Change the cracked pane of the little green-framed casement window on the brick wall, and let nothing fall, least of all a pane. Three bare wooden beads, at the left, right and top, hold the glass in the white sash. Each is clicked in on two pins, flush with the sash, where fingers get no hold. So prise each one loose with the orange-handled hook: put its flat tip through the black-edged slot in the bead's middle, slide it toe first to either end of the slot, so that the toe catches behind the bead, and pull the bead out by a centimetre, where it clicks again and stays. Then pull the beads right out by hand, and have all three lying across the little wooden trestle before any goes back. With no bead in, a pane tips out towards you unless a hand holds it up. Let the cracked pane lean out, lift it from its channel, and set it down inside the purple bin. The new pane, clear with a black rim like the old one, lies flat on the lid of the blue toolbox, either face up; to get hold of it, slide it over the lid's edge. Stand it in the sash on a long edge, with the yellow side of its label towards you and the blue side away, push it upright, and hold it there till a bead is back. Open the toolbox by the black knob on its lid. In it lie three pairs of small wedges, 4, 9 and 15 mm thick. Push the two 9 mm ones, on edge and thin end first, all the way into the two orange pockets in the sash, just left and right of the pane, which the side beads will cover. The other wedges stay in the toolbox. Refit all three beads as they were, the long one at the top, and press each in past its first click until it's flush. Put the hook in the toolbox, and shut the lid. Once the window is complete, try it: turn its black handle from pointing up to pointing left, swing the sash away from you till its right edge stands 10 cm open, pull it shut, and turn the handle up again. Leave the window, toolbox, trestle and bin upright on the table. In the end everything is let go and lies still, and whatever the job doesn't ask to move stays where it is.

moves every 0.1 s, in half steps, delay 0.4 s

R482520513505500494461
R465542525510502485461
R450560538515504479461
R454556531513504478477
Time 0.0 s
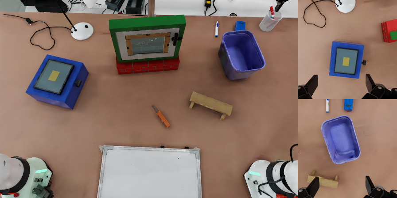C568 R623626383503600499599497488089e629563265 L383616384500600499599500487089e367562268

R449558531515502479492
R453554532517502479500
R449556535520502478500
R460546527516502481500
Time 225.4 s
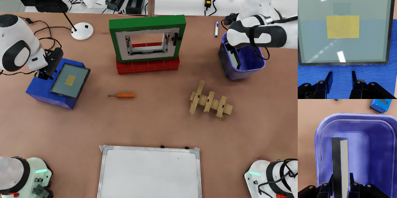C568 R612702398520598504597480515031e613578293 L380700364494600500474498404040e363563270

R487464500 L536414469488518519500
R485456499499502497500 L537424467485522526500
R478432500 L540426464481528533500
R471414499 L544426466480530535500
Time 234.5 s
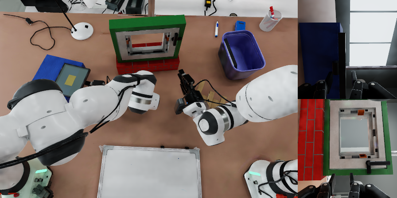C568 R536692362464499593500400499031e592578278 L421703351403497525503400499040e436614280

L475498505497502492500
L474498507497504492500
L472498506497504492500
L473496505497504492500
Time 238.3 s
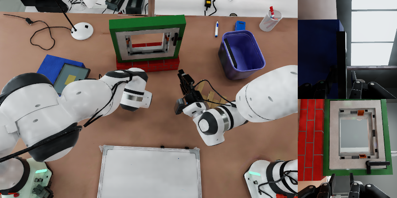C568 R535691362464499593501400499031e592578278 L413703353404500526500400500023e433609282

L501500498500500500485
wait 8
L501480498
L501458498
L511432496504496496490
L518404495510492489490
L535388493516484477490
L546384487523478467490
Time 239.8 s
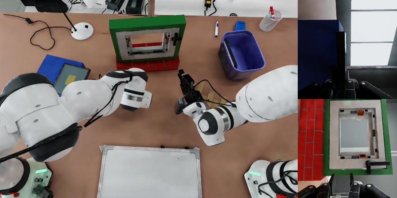C568 R536691362464499593500400499031e592578278 L414703353404499526501400500015e433608281

L554388482528474458490
L556392481531472455490
L555398480533470456490
L554402482534470459490
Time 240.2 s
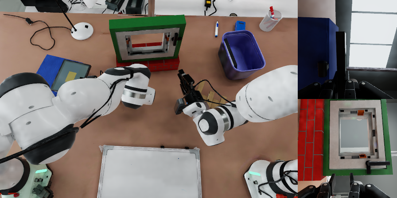C568 R535691362464499593500400499031e592578278 L419692354403503523495400493015e431604280

L555406483534470459490
L555406485534470459490
L557406484534470459490
L557404484534470459490
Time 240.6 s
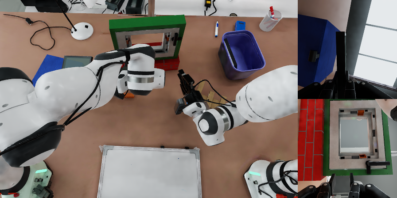C568 R535691362464499593500400499031e592578278 L429678352403521513477406476015e426596278

L558404486534470459490e461460503
L558406486534470459490e462462504
L558416491532470458490
L557426493533468456490
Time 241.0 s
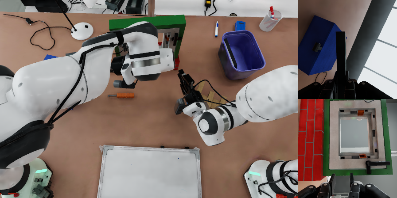C568 R535691362464499593500400499031e592578278 L438667351407538506464417458015e423591277

L556438499531468455490
L555446501531468455490
L555456505531468455490
L557466511533470456490
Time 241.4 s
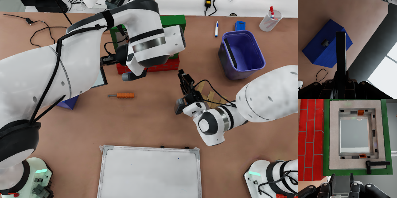C568 R535691362464499593500400499031e592578278 L449655349416554503455433440015e420587277

L559474516534470454490
L558480518534470454490
L557486520532470453490
L555490519532468453490
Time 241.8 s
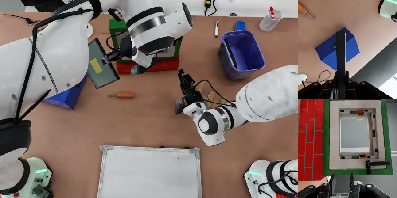C568 R535691362464499593500400499031e592578278 L458650349427568503453453425015e418585276

L554496518532468453490
L550502516531470455490
L548508515531470455490
L547512512529470454490
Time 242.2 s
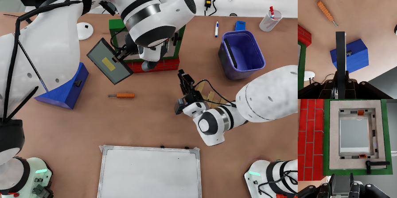C568 R535691362464499593500400499031e592578278 L469650352441581507456476414015e416583276

L547514512530470453490
L546514512530470453490
L546514512530470453490
L544514511529470454490
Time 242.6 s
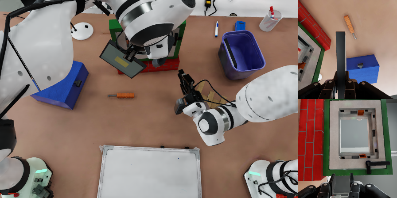C568 R535691362464499593500400499031e592578278 L479653356456589516465499406015e413581275

L545512513531470455490
L543512517531472455490
L543510526533472456490
L539508530534474459490
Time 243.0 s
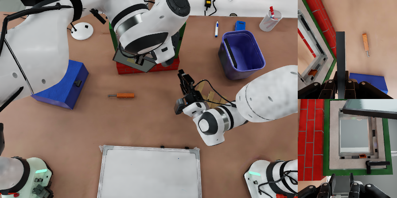C568 R535691362464499593500400499031e592578278 L489659360473593525479520404015e411578272

L522498524527480469490
L508494529519486476490
L500492536513490482490e479490510
L497490543512492486490
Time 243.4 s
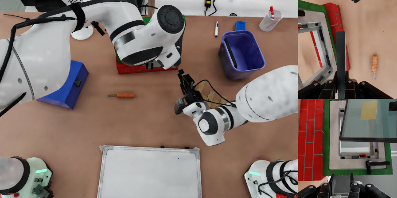C568 R535691362464499593500400499031e592578278 L498665363487592537497537407015e410577271

L497488541509494487490
L499488538508496488490
L501488534507496490490
L502490532506496492490
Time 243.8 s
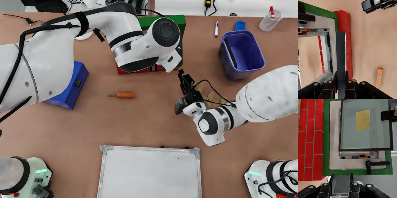C568 R536691362464499593500400499031e592578278 L500668366491590542505543410015e410577271

L502490532505496494490
L503490535505498494490
L504490538506498492490
L507486535506498492490
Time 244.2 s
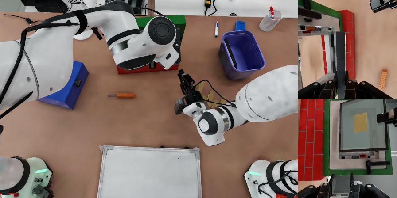C568 R536692362464499593500400499031e591578278 L499669369493590543506543410015e410577272

L507482530506498492490
L510480525505498494490
L511478523505498494490
L509476522505498494490
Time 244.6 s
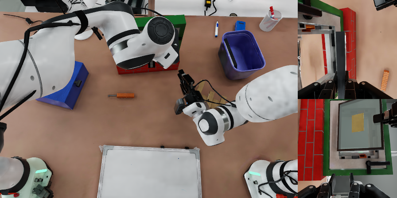C568 R536692362464499593500400499031e591578278 L498670371492590543507543410015e411578273

L509478522505498494490
L506480519505498494490
L505486513
L502492505
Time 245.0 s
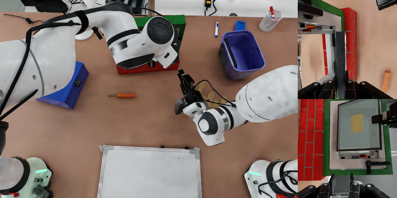C568 R536692362464499593500400499031e591578278 L498670372493590543507544410015e411578273

hold
L500500496
L498500495
L497500496
